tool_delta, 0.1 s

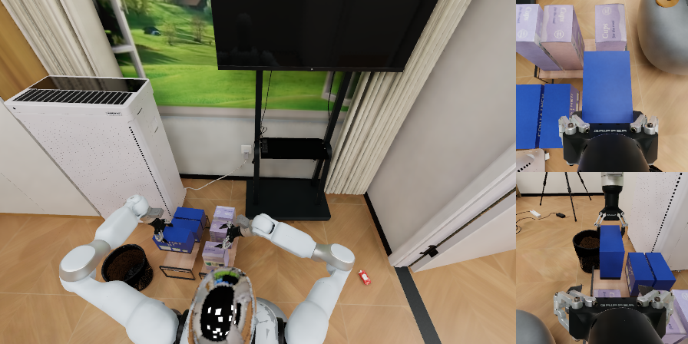R -181 1072 553, -78 62 8, 10 0 99, 102. L -460 1158 603, 30 95 -3, -12 1 -99, 83. Camera 1593, 2 72 70, 100 -3 0

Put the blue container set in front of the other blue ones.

R500500500500500500501 L478502530499500499459
